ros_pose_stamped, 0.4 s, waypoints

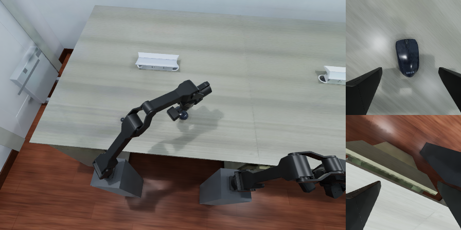R 51 -602 77, 11 7 -99, -50 87 1, 86. L 334 -27 96, 25 12 -96, 69 -72 9, 86. Camera -140 -9 925, 46 3 -89, 9 -100 1
right_pose: {position: {x: 0.0508, y: -0.6017, z: 0.0766}, orientation: {x: -0.255, y: 0.965, z: 0.021, w: 0.063}}
right_gripper: {position: 0.0860}
left_pose: {position: {x: 0.3341, y: -0.0274, z: 0.0961}, orientation: {x: -0.916, y: -0.376, z: -0.140, w: 0.009}}
left_gripper: {position: 0.0860}

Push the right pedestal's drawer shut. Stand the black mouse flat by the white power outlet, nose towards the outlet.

right_pose: {position: {x: 0.0441, y: -0.5918, z: -0.0069}, orientation: {x: -0.129, y: 0.984, z: -0.030, w: 0.118}}
left_pose: {position: {x: 0.3547, y: -0.0178, z: 0.0354}, orientation: {x: -0.898, y: -0.420, z: -0.126, w: 0.049}}
left_gripper: {position: 0.0781}
